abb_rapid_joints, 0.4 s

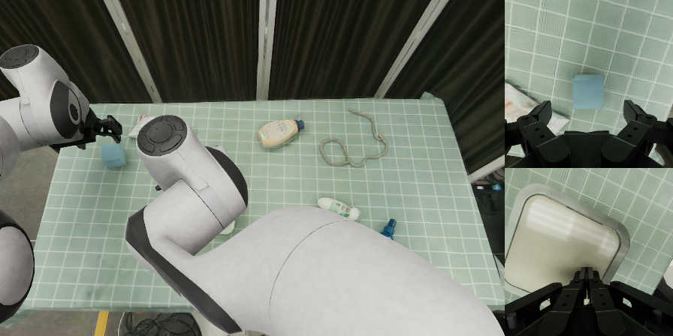R joints 17 9 24 -127 -5 136 65, 413 102 182, 0 0 -100, -91 -42 0, 1. L joints 5 26 10 -113 -6 138 140, 599 397 116, 0 0 -100, -23 97 0, 85. Camera 206 -28 884, 40 2 -92, 3 -100 0
T_ROB_R: MoveAbsJ [16.9,9.1,23.9,-127.5,-5.3,135.9,64.6], vmax, fine, tool0;
T_ROB_R: g_MoveTo 1.1;
T_ROB_L: MoveAbsJ [4.8,25.8,9.5,-112.5,-6.4,137.9,139.7], vmax, fine, tool0;
T_ROB_L: g_MoveTo 84.9;

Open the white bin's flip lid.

T_ROB_R: MoveAbsJ [16.2,5.4,24.4,-127.8,-2.1,132.9,61.5], vmax, fine, tool0;
T_ROB_R: g_MoveTo 41.1;
T_ROB_L: MoveAbsJ [4.8,25.7,9.5,-112.6,-6.4,137.9,139.7], vmax, fine, tool0;
